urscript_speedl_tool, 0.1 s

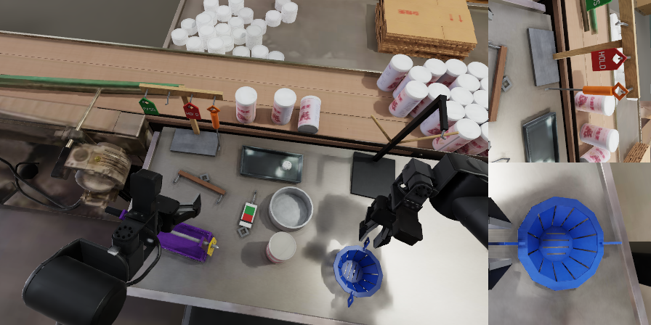R 331 726 124, -23 86 -45, -90 -1 44, 32. L -158 613 224, 23 58 78, 95 2 -30, 107. Camera 785, 0 90 43, 100 0 0

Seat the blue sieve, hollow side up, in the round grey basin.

speedl(in_tool([-0.002, -0.001, 0.078, 0.00, 0.00, 0.00]), a=5) # right
rq_move(191) # right
speedl(in_tool([0.000, 0.000, 0.000, 0.00, 0.00, 0.00]), a=5) # left
rq_move(0) # left
